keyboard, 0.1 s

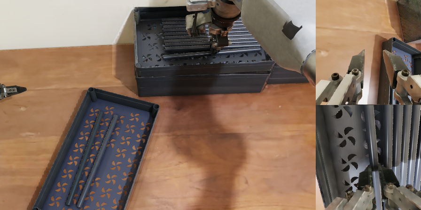R 142 764 603, -2 99 14, -11 -14 98, 11. L -331 750 474, 54 66 53, 81 -57 -12, 26. Camera 880, 0 86 50, 100 0 0

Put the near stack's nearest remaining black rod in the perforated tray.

R> r6 s2 x11
